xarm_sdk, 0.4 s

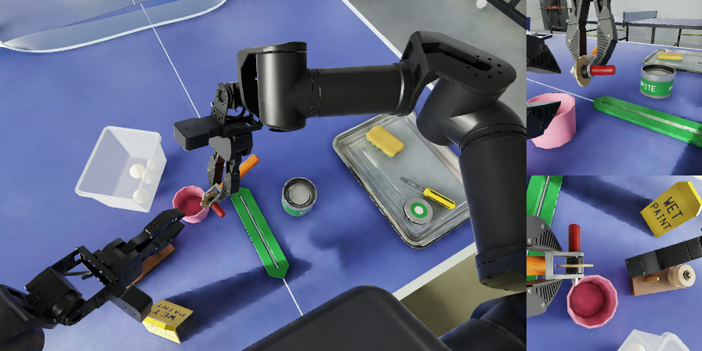R 429 -27 126, -23 37 -90, 96 22 -15, 33. L 405 90 125, 41 -79 -45, -23 39 -89, 34. Camera 145 5 756, 39 -20 -90, -45 -89 0
right.set_servo_cartesian([429.4, -27.0, 125.6, -170.3, -24.2, 99.1])
right.set_gripper_position(259)
left.set_servo_cartesian([404.9, 89.6, 125.1, -116.7, -1.2, -151.8])
left.set_gripper_position(265)

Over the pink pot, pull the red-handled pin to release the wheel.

right.set_servo_cartesian([460.6, 16.7, 97.8, -160.4, -32.9, 75.2])
right.set_gripper_position(0)
left.set_gripper_position(266)
